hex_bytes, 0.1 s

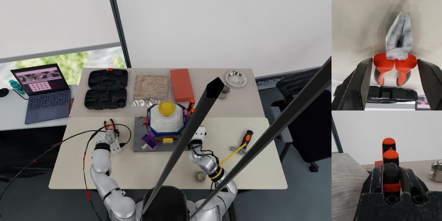R 125 755 391, -4 -3 100, 100 7 4, 18. L -290 964 397, -20 87 45, -91 0 -41, 47. Camera 981, 0 87 49, 100 0 0

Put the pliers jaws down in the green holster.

800800800800800800FFF7E57F87DB8037F17F1FD4
